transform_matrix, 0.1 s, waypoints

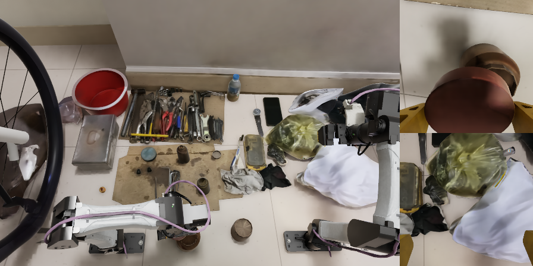R 281 -401 304, 45 3 -89, 3 -100 -2, 94. L 28 128 134, -1 3 -100, 18 -98 -3, 69. Camera -104 44 994, 51 1 -86, -1 -100 -1
right matrix: 0.893 0.028 0.449 0.281 0.017 -0.999 0.030 -0.401 0.449 -0.019 -0.893 0.304; gripper: 0.094
left matrix: 0.984 0.179 -0.007 0.028 0.180 -0.983 0.032 0.128 -0.002 -0.033 -0.999 0.134; gripper: 0.069

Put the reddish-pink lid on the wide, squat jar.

left matrix: 0.920 0.392 -0.004 0.004 0.392 -0.920 0.003 0.096 -0.003 -0.005 -1.000 0.132; gripper: 0.029
